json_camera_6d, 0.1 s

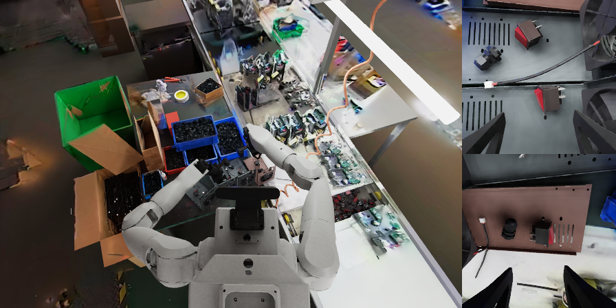R 150 6 1626, 21 62 76, -35 -67 65, 49. L -40 132 1600, 57 31 76, 43 68 -60, 66. Camera 1475, -2 -55 -84
{"right": {"position": [0.150, 0.006, 1.626], "rotation": [-0.911, 0.406, -0.076, -0.354, -0.673, 0.650], "gripper": 0.049}, "left": {"position": [-0.040, 0.132, 1.600], "rotation": [0.698, -0.669, -0.258, 0.428, 0.677, -0.598], "gripper": 0.066}}

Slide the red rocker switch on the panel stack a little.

{"right": {"position": [0.149, -0.001, 1.612], "rotation": [-0.915, 0.396, -0.080, -0.348, -0.671, 0.654], "gripper": 0.050}, "left": {"position": [-0.040, 0.131, 1.600], "rotation": [0.698, -0.668, -0.258, 0.428, 0.678, -0.598], "gripper": 0.067}}
